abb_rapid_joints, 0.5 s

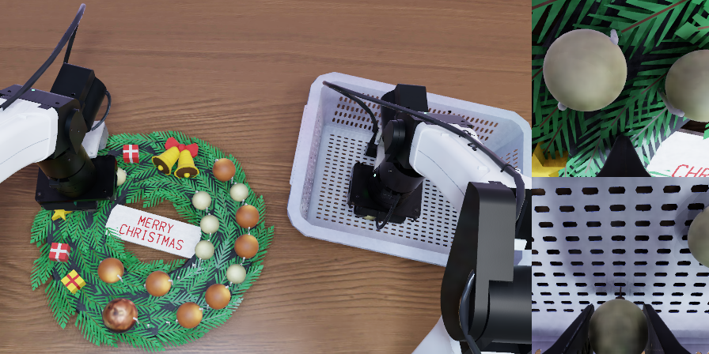R joints -4 105 61 -47 0 9, 301 -268 32, -2 1 -100, -22 -98 0, 27. L joints -16 111 67 -48 6 -16, 310 150 29, -5 -10 -99, 3 -99 10, 0. Camera 4 -7 833, 40 -11 -91, -3 -99 11
T_ROB_R: MoveAbsJ [-4.4,105.0,61.1,-47.3,-0.1,9.0], vmax, fine, tool0;
T_ROB_R: g_MoveTo 27.4;
T_ROB_L: MoveAbsJ [-15.6,111.0,67.1,-48.2,5.9,-16.0], vmax, fine, tool0;
T_ROB_L: g_MoveTo 0.0;

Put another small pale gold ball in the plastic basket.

T_ROB_R: MoveAbsJ [-3.8,101.8,64.6,-54.2,-0.1,9.5], vmax, fine, tool0;
T_ROB_R: g_MoveTo 42.4;
T_ROB_L: MoveAbsJ [-15.4,111.8,64.9,-44.8,5.6,-15.8], vmax, fine, tool0;
